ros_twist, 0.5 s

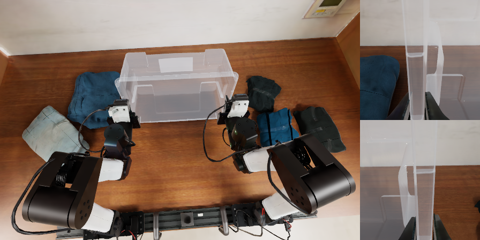R 396 -179 133, 99 0 -17, -1 -100 -1, 13. L 403 196 133, 99 -1 -17, -1 -100 0, 12. Camera 72 24 792, 36 -3 -93, -7 -100 0

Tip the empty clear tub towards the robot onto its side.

right_twist: {linear: {x: 0.000, y: 0.000, z: 0.000}, angular: {x: 0.00, y: 0.00, z: 0.00}}
right_gripper: {position: 0.000}
left_twist: {linear: {x: 0.000, y: 0.000, z: 0.001}, angular: {x: 0.00, y: 0.00, z: 0.01}}
left_gripper: {position: 0.000}
